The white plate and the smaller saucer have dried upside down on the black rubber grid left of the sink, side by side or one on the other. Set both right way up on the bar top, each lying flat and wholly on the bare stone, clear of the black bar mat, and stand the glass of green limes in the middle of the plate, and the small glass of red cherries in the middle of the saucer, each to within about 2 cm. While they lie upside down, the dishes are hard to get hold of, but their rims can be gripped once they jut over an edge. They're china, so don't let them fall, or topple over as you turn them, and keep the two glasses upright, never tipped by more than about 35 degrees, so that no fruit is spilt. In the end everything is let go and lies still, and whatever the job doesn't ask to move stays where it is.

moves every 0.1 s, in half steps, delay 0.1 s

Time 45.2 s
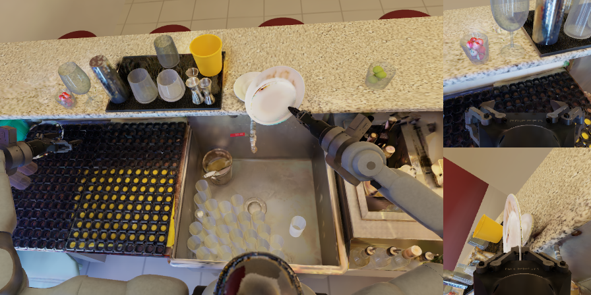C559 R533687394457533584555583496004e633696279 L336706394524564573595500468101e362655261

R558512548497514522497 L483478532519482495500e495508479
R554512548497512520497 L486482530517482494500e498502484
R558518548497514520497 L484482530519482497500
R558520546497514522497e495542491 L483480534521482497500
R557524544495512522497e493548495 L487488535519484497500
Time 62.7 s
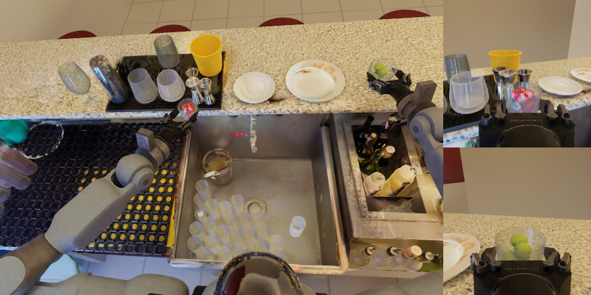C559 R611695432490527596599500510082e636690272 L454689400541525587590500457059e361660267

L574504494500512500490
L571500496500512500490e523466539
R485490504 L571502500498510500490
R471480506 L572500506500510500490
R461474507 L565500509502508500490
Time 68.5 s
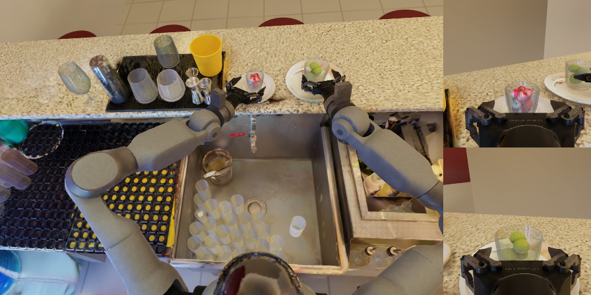C559 R561698436491527596600500510101e625688294 L504698432555525580582500443101e400643314

R502474440 L469486447
R502450444 L473462450
R502426444 L470434452
R503394452e511484479 L475402460e453490443
R501388462e503482490 L480400467e460494450
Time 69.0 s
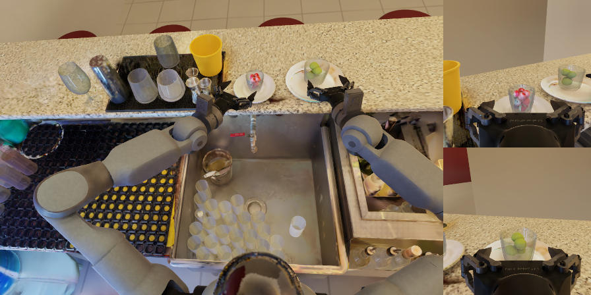C559 R562685422490528596599500510101e630686286 L496686420554526580582501443101e390639303

R499428480 L492434483
R499470494 L499474494
hold
hold
hold
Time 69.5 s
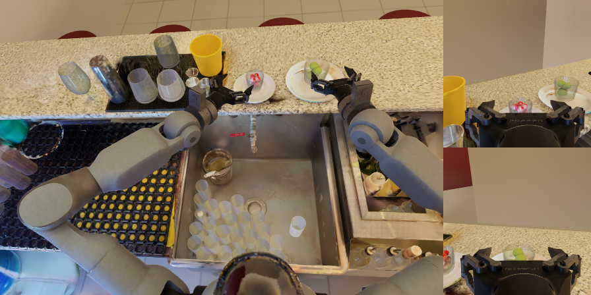C559 R562675419490526596599500510101e631684285 L495677418555525580582501443101e386639298

hold
hold
hold
hold
hold
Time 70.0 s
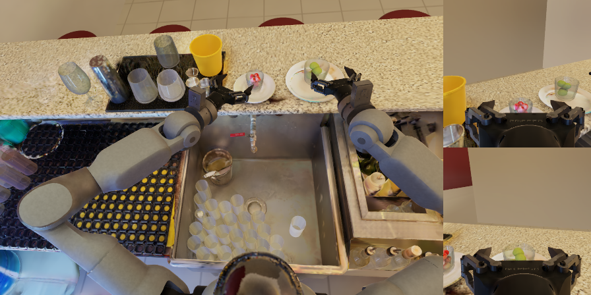C559 R562676419490526596599500510101e631684285 L495677418555525580582500443101e386639298

hold
hold
hold
hold
hold
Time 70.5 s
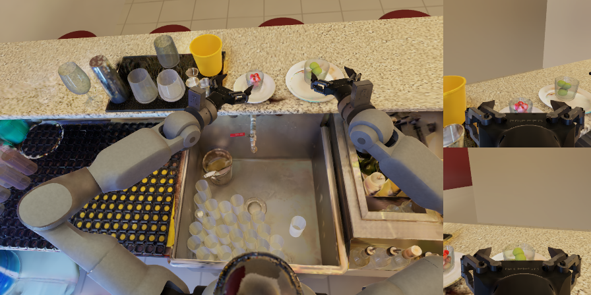C559 R562676419490526596599500510101e631684285 L495677418555525580582500443101e386639298

done
